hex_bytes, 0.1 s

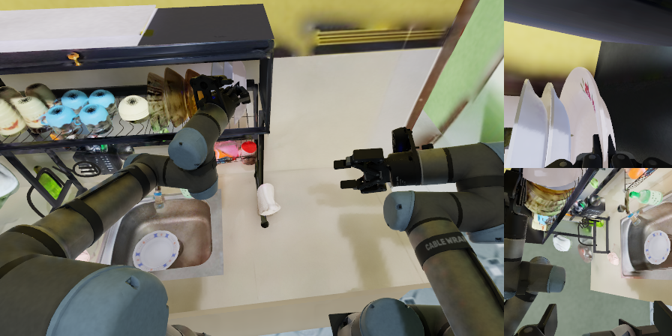R 193 495 423, -91 37 20, 39 92 7, 87. L -54 401 682, 29 9 95, 95 -19 -27, 6. Camera 1261, -2 74 67, 100 3 0

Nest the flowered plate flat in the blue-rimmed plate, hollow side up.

800800800800800800000805800803800800800FFF
